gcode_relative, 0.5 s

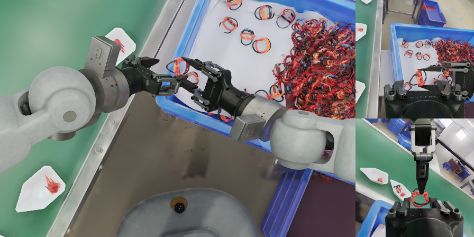R 445 -55 226, 69 58 -43, 71 -40 59, 40. L 441 -32 251, 29 -60 -75, -66 -69 30, 75. Camera 205 -6 1055, 16 -3 -99, -16 -99 0

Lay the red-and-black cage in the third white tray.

T1 G91 G1 X0.0 Y0.0 Z0.0 A0.0 B0.0 C0.0 S0.0
T2 G91 G1 X7.1 Y-13.6 Z-18.2 A0.0 B0.0 C0.0 S74.9
